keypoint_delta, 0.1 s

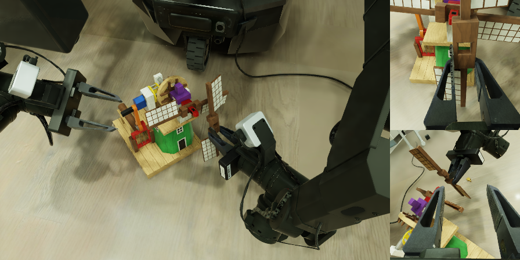R -139 361 288, 98 8 -21, -22 40 -89, 44. L 44 454 309, -63 22 75, 77 0 64, 19. Camera 642, 0 82 58, 100 0 0

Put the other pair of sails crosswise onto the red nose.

R500500500501498504499502496 L496500500488499490518498515
